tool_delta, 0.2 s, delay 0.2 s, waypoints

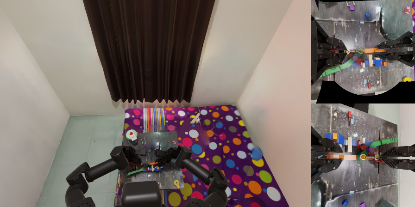R 39 1293 467, -52 85 -5, -8 1 100, 16. L -97 1254 457, 35 94 2, 2 1 -100, 8. Camera 1335, 2 76 65, 100 -2 0

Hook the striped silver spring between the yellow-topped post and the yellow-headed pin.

R487507495498498502484 L486499508499496498492
